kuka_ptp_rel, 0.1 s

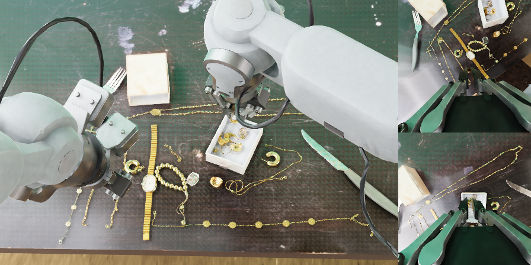R joints 15 76 -51 60 152 -13 80, 656 -48 46, 21 -5 -98, -49 -87 -7, 13. L joints -59 -62 121 -96 -121 25 0, 546 134 55, 26 -22 -94, -64 -77 0, 9. Camera 106 69 885, 53 -6 -85, -11 -99 0

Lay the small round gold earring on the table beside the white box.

R: PTP_REL {A1 0.04, A2 0.05, A3 0.01, A4 -0.12, A5 0.00, A6 -0.07, A7 -0.02}
R: GRIP(7.3)
L: GRIP(2.3)
